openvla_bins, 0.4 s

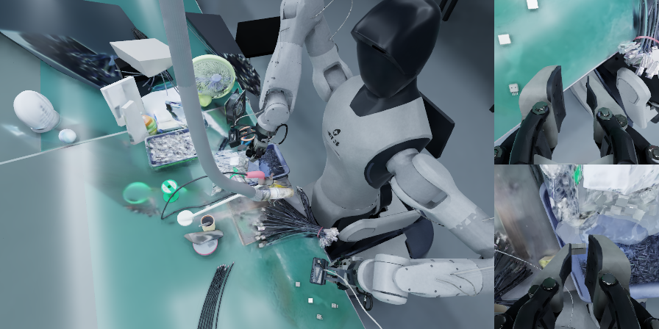R 20 -21 1257, -32 67 67, -4 -72 69, 12. L 251 317 1005, -35 21 91, 18 -94 29, 19. Camera 1121, 0 -58 -81

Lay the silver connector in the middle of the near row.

144 100 90 62 106 91 0 110 63 117 183 124 141 39
